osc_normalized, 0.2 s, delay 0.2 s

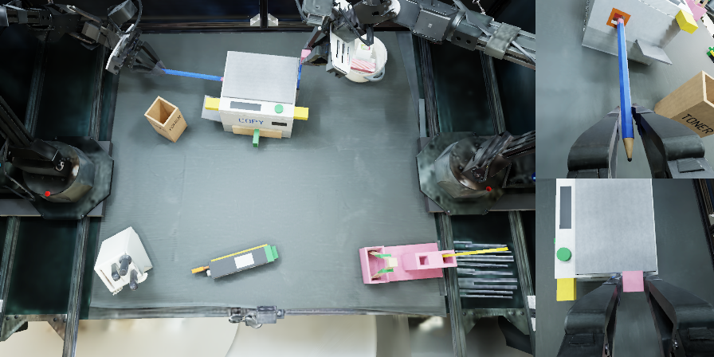R 212 -91 202, 8 63 -77, 99 -12 0, 18. L 256 251 77, -32 -85 -41, -88 11 46, 10. Camera -236 -4 906, 25 0 -97, -1 -100 0

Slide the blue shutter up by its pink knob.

[0.000, 0.000, 0.000, -0.004, 0.001, -0.005, 1.00, 0.001, -0.023, -0.001, 0.000, 0.000, 0.000, 1.00]
